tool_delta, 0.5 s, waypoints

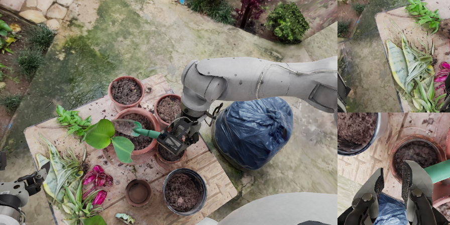R 144 722 247, -10 90 -43, -75 22 63, 22. L -273 661 148, -18 58 80, 97 -1 22, 121. Camera 890, 14 89 44, 99 -15 0

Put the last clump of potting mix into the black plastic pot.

R447592471484501482501
